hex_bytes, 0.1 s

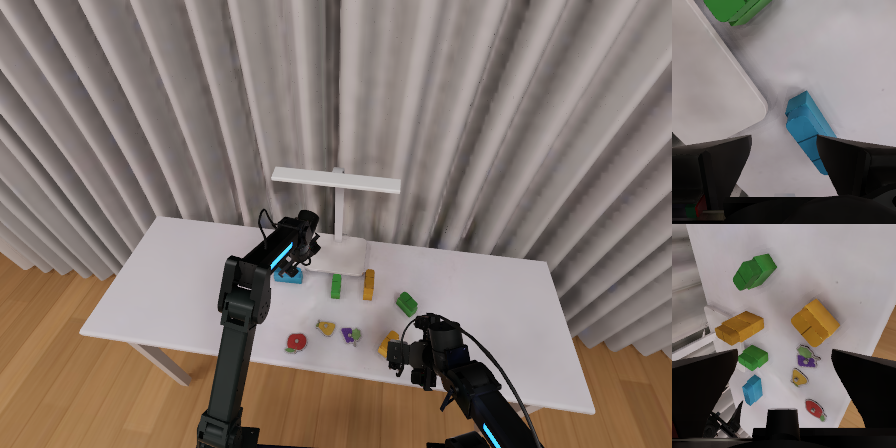R 207 814 313, -15 78 61, -9 61 -79, 80. L -109 884 593, -7 97 25, -65 15 -75, 57. Camera 983, 0 76 65, 100 -1 0

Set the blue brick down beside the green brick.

8008008008008008000BC77B80C81877C881640508
